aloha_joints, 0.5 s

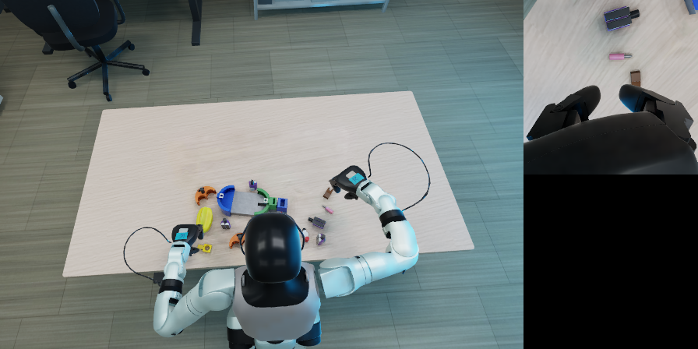R joints -41 -86 37 10 -15 -26 4, 301 -248 175, 0 0 -100, 70 72 0, 20, tips -11 68 125, -10 95 123, -47 42 56. L joints 17 51 9 -15 37 -1 -11, 190 262 53, -8 -19 -98, 96 -26 -3, 31, tips 11 62 126, 12 100 130, 46 40 54. Camera -112 27 1105, 47 -1 -88, -5 -100 -2
[0.293, 0.885, 0.156, -0.263, 0.651, -0.021, -0.190, 0.32, 0.011, 0.062, 0.126, 0.012, 0.100, 0.130, 0.046, 0.040, 0.054, -0.715, -1.507, 0.654, 0.174, -0.259, -0.458, 0.063, 0.21, -0.011, 0.068, 0.125, -0.010, 0.095, 0.123, -0.047, 0.042, 0.056]

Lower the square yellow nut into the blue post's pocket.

[0.267, 0.867, 0.117, -0.175, 0.688, -0.046, -0.126, 0.29, 0.011, 0.062, 0.126, 0.012, 0.100, 0.130, 0.046, 0.040, 0.054, -0.715, -1.507, 0.654, 0.174, -0.259, -0.458, 0.063, 0.28, -0.010, 0.069, 0.125, -0.010, 0.095, 0.123, -0.047, 0.042, 0.055]
